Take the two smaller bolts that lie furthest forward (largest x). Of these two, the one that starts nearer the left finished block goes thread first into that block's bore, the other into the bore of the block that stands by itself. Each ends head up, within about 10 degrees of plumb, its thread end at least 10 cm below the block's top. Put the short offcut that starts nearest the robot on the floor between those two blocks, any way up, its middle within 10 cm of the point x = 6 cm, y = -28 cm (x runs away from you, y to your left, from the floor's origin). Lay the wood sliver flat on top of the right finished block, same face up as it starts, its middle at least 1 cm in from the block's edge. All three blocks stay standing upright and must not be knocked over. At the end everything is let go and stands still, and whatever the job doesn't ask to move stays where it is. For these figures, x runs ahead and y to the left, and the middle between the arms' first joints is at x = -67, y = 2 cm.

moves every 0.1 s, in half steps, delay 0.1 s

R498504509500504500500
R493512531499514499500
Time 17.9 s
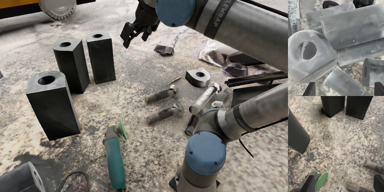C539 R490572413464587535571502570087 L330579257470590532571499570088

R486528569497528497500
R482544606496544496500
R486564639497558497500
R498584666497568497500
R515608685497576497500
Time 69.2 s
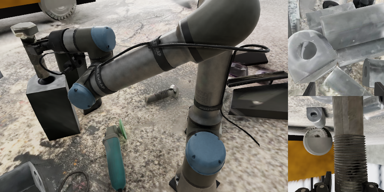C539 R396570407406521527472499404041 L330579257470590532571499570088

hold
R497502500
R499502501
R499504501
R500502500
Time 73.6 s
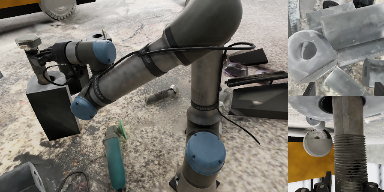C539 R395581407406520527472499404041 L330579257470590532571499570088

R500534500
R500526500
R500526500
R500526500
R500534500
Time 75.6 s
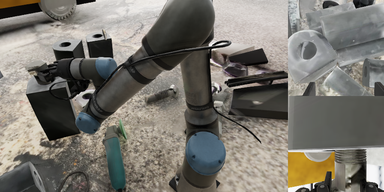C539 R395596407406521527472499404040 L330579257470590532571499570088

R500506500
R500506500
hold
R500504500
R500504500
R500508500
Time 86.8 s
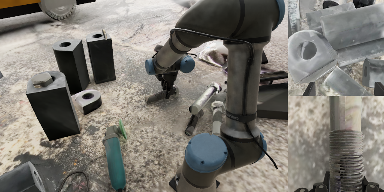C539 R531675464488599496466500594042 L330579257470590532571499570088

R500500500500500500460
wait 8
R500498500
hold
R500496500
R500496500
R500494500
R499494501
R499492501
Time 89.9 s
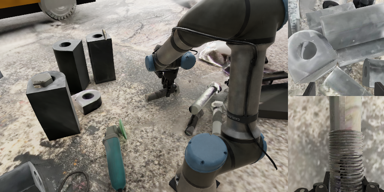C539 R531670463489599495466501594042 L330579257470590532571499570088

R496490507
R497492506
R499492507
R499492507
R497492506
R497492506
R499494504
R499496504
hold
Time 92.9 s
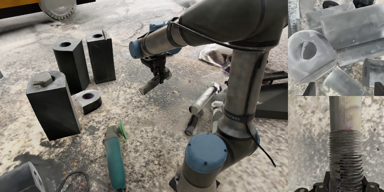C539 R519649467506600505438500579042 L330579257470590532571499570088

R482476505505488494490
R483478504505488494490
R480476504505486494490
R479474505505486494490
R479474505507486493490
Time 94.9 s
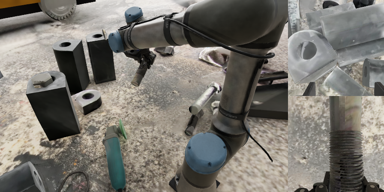C539 R500628471514595529412499547042 L330579257470590532571499570088

R478476507510486495490
R476476508508486497490
R478478507507486495490
R478480507507488495490
R478480507508488497490
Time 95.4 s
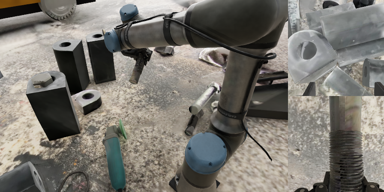C539 R495623472514592536407500537042 L330579257470590532571499570088

R478478509508488497490
R476476508508488497490
R476478508508488497490
R473476508510486498490
R476478508510488498490
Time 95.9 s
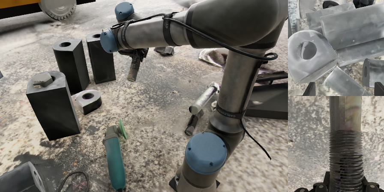C539 R489619474511590542404499528042 L330579257470590532571499570088

R478478507508488497490
R478480507508488497490
R476478508508486497490
R473476508510486498490
R476480508510486498490
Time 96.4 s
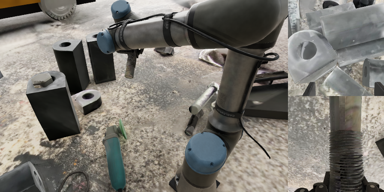C539 R484614475508587549402500518042 L330579257470590532571499570088

R476480508508488500490
R478482507507488498490
R475480507507488498490
R473476508510488498490
R475476510511488499490
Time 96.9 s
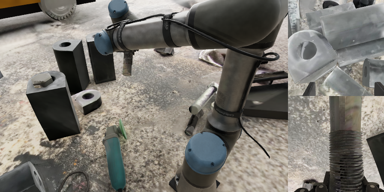C539 R479611476504584554400499509042 L330579257470590532571499570088

R473476508510486501490
R476480508508488500490
R475482507508488500490
R475480507508488500490
R472480510508486500490
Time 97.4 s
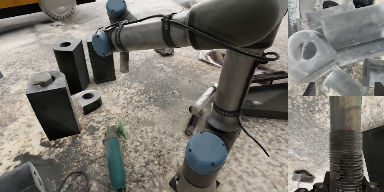C539 R472605478497580560400499498042 L330579257470590532571499570088

R473482508508488500490
R471480508510488501490
R475482507508488500490
R475486507508488500490
R475486507508488500490
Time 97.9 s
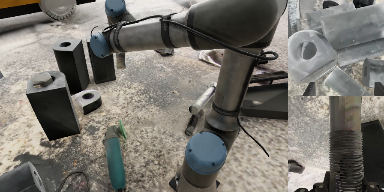C539 R467601479491576564401499487042 L330579257470590532571499570088

R471480508509488502490
R473484508507486501490
R471482508507486501490
R473482508510488501490
R473482508510490501490
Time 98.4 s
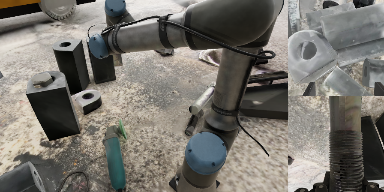C539 R461597480484572567402499478042 L330579257470590532571499570088

R472484507509488502490
R472484507507486501490
R471480508509486502490
R472480510509488502490
R475484510509490502490
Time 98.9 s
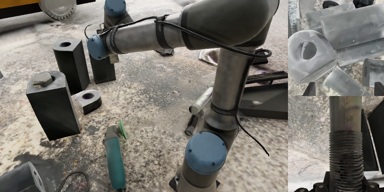C539 R454593482475567570406499467042 L330579257470590532571499570088

R473482508507488504490
R473482508509488502490
R471480508507486504490
R471482508509488502490
R471482508507488504490
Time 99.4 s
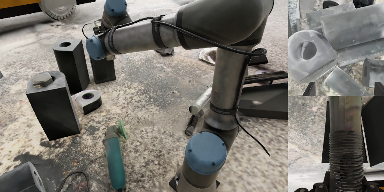C539 R449590483468563570409499459042 L330579257470590532571499570088

R473484508507490504490
R472482507507488504490
R472482510509488505490
R471482508509486505490
R471482508509488505490
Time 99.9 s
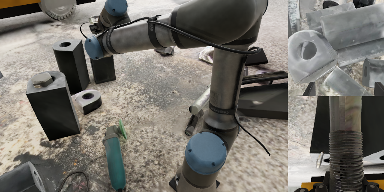C539 R443586484459558570414499450042 L330579257470590532571499570088

R471482508507488504490
R473482508507488504490
R473484508507488504490
R473484508507488504490
R469482510507488507490
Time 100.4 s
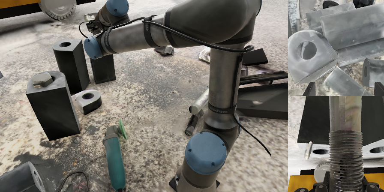C539 R436583485450553568419499441042 L330579257470590532571499570088

R469482510507486507490
R471482508507488507490
R473484508507488504490
R473484508506488505490
R471484508506488505490
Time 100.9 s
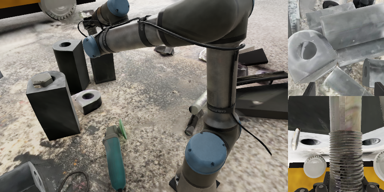C539 R430579487441548565426499433042 L330579257470590532571499570088

R469482507507488507490
R469484507507488507490
R471484508507486507490
R473484508506488505490
R473484508506488505490
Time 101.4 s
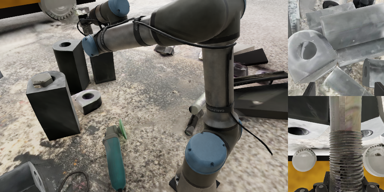C539 R423576488432542561433499426042 L330579257470590532571499570088

R471484508505488507490
R468486509506488508490
R469484507506488508490
R469486507507488507490
R473484508505488507490
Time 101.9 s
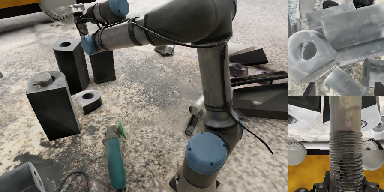C539 R416573490424536555441499419042 L330579257470590532571499570088

R472486507505488507490
R472486507505488507490
R469488507506486508490
R468488509506486508490
R469486510505486507490
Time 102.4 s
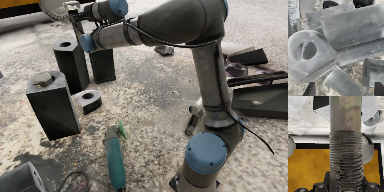C539 R409570491417530547450499413042 L330579257470590532571499570088

R472488507505488507490
R472490507503490506490
R471492506505490507490
R468488509505490507490
R469492507505490507490
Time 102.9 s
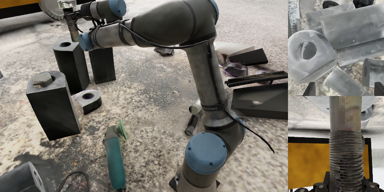C539 R402568492412524540458499409042 L330579257470590532571499570088

R469490507503490506490
R471492506503492506490
R471492508502496504490
R471496508
R466494507
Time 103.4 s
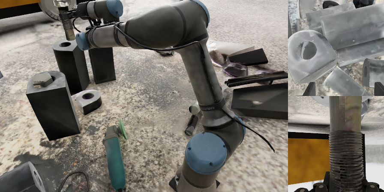C539 R396566494409521536463499407042 L330579257470590532571499570088

R466498507
R473498505
R475504504
R473508505
R469512507
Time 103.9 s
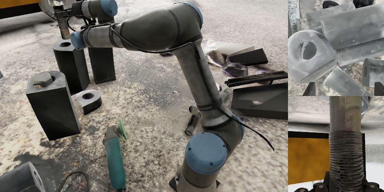C539 R389567495409521536463499407042 L330579257470590532571499570088

R475508507
R483514504
R487518502
R490522502
R492520500
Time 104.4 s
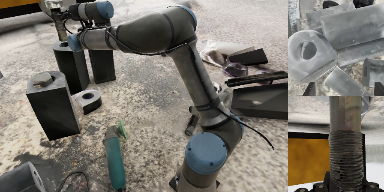C539 R386570496409521536463499407042 L330579257470590532571499570088

R494514500
R496514499
R497516500
R497518500
R497514500
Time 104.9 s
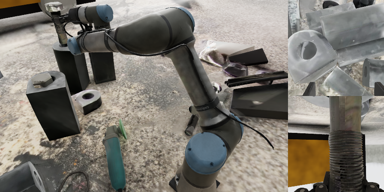C539 R385573496409521536463499407042 L330579257470590532571499570088

R499512499
R500510500
R500512500
R499510501
R499510499
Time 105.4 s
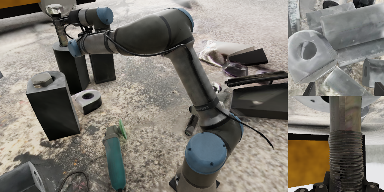C539 R385576496409521536463499407042 L330579257470590532571499570088

R499508499
R500506500
R499506501
R499506501
R499506499
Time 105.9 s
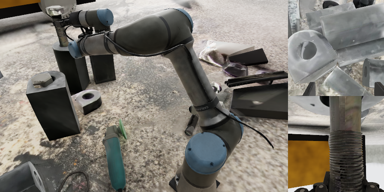C539 R385577496409521536463499407042 L330579257470590532571499570088

R500504500
R500506500
R500506500
R500506500
R499508499
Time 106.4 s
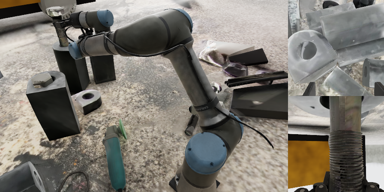C539 R385579496409521536463499407042 L330579257470590532571499570088

R499506499
R500506500
R499504501
R499504501
hold
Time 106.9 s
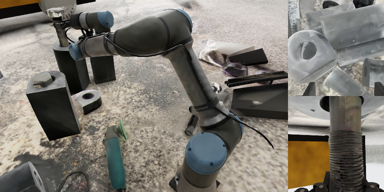C539 R385580496409521536463499407042 L330579257470590532571499570088

hold
hold
R500510500
R500522500
R500534500
R500536500
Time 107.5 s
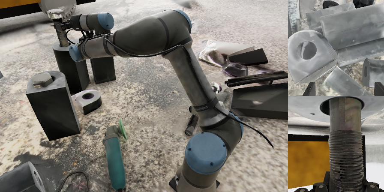C539 R385582496409520536463500407042 L330579257470590532571499570088

R500530500
R500528500
R500532500
R500536500
R500536500
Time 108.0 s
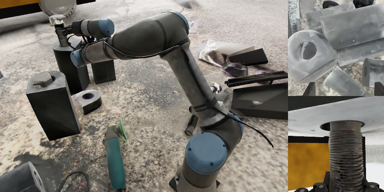C539 R385590496409520536463500407042 L330579257470590532571499570088

R500528500
R500520500
R500514500
R500510500500500500514
R500506500
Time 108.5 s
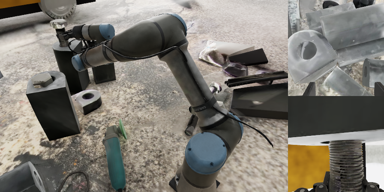C539 R385594496409520536463500407042 L330579257470590532571499570088

hold
R500506500499500499496
R500500500500500500486
R500500500500500500486
R500496500
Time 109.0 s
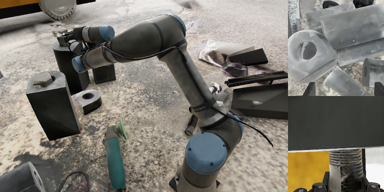C539 R384596496409521536463499407042 L330579257470590532571499570088

R500496500
R500498500
R500500500
R500502500
R500504500
R499506499
R499508499
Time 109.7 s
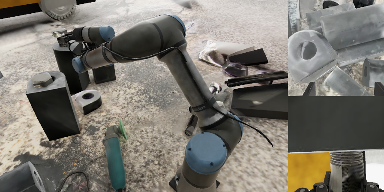C539 R384596496409521536463499407042 L330579257470590532571499570088

R500508500
R500508500
R500508500
R500506500
R500510500
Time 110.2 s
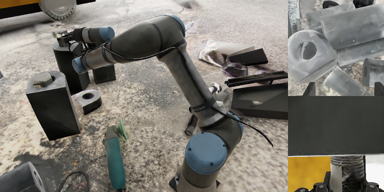C539 R384597496409521536463499407042 L330579257470590532571499570088

R501514499
R501516499
R503516500
R503510500500500500540
R503508500500500500540
